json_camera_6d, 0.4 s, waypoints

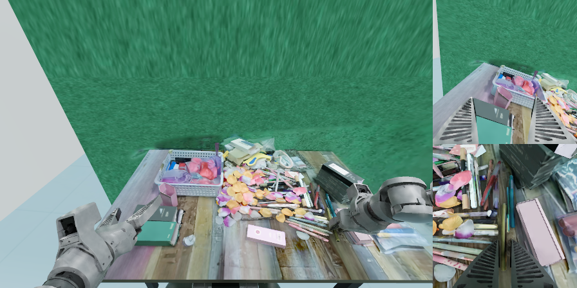R 447 314 651, 9 58 81, 97 12 -19, 23. L -225 179 505, 2 -17 98, 95 -31 -8, 119. Base. Camera 638, 0 -84 -54
{"right": {"position": [0.447, 0.314, 0.651], "rotation": [0.212, -0.803, 0.557, 0.973, 0.122, -0.194], "gripper": 0.023}, "left": {"position": [-0.225, 0.179, 0.505], "rotation": [-0.319, -0.935, -0.156, 0.948, -0.310, -0.076], "gripper": 0.119}, "base": [0.000, 0.000, 0.000]}

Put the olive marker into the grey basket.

{"right": {"position": [0.445, 0.313, 0.653], "rotation": [0.209, -0.804, 0.556, 0.975, 0.125, -0.186], "gripper": 0.010}, "left": {"position": [-0.225, 0.179, 0.505], "rotation": [-0.319, -0.935, -0.156, 0.948, -0.310, -0.076], "gripper": 0.119}, "base": [0.000, 0.000, 0.000]}
